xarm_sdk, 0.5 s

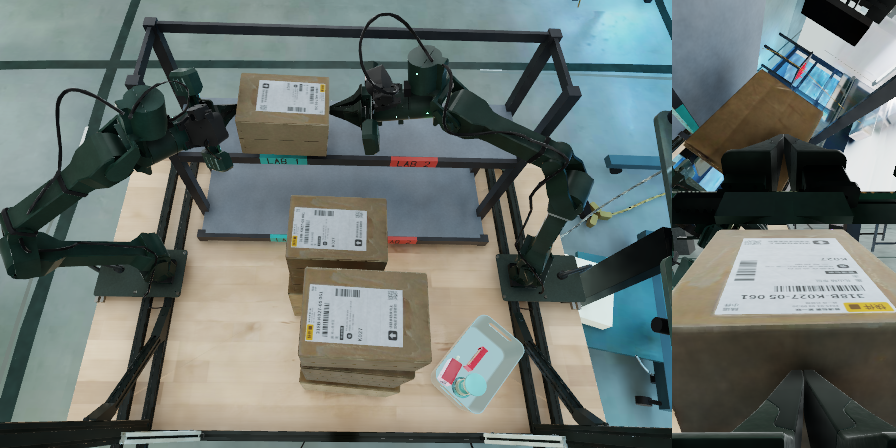R 211 35 401, 5 98 -20, 100 -5 1, 0. L 202 226 413, 70 -67 -25, 52 24 82, 0. Camera -331 45 1028, 43 -2 -90, 0 -100 3
right.set_servo_cartesian([211.5, 34.9, 400.7, 177.3, -78.4, 89.8])
right.set_gripper_position(0)
left.set_servo_cartesian([202.3, 225.7, 413.3, 106.7, 30.8, 55.1])
left.set_gripper_position(0)

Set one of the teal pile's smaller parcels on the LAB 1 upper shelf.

right.set_servo_cartesian([232.6, 49.1, 377.9, 175.4, -78.9, 91.7])
left.set_servo_cartesian([224.2, 232.9, 393.2, 107.5, 30.4, 58.6])
